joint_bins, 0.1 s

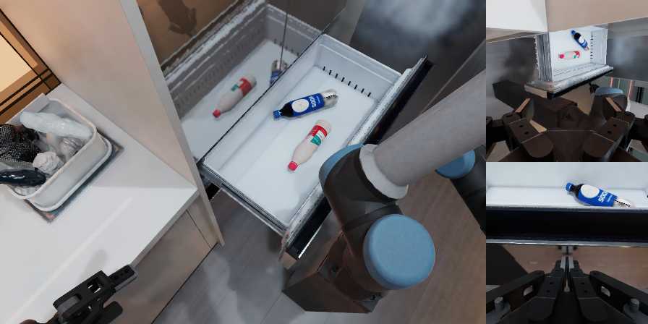R joints -304 -61 144 -144 -54 -134, 92 -607 218, 70 0 -71, 1 -100 0, 1. L joints -203 -115 137 -134 -136 -30, 301 74 580, -4 -76 -65, -3 -65 76, 85. Camera 146 -20 1057, 28 -33 -90, -78 -62 -2

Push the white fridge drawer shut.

135 129 130 121 131 135 0 128 128 128 128 128 128 255
